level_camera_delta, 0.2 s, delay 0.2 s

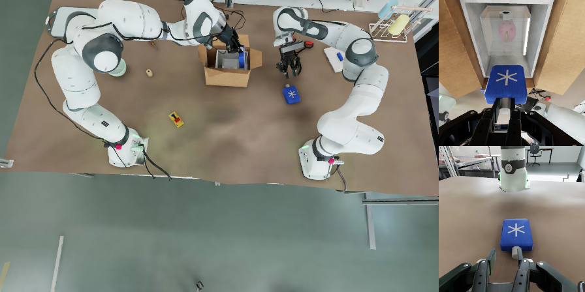R 422 1140 726, 27 52 -81, -95 2 -30, 39. L 110 950 758, 62 79 -1, 5 -2 100, 21. Camera 1201, 1 97 26, 100 -1 0

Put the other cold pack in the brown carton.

R479516508496504501501 L512525500499500499480
